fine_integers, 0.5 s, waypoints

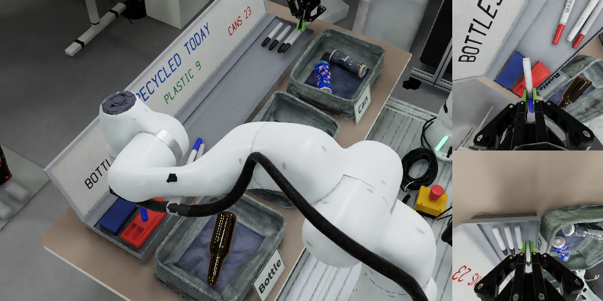R 565 -437 95, -2 28 -96, -100 0 2, 11. L 596 403 140, 0 1 -100, -71 -70 -1, 14. Camera 98 865 1199, 30 -52 -80, -86 -51 1
56523,-43681,9498,-20837,20816,3183,1109,59567,40306,13960,-28937,12038,51,1397

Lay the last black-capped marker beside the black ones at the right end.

56435,-46042,9354,-20690,21061,3216,25,59569,40303,13959,-28953,12031,35,0
